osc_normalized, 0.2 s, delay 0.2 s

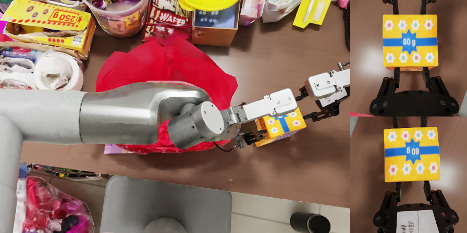R 385 -281 116, -23 45 -87, 91 41 -2, 39. L 335 -176 108, 27 -60 -75, -91 -42 2, 38. Camera 149 8 865, 23 0 -97, 12 -99 2

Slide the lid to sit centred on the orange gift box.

[0.003, 0.002, -0.038, 0.005, -0.006, 0.002, -0.14, 0.002, 0.001, -0.033, 0.000, 0.000, 0.000, -0.08]
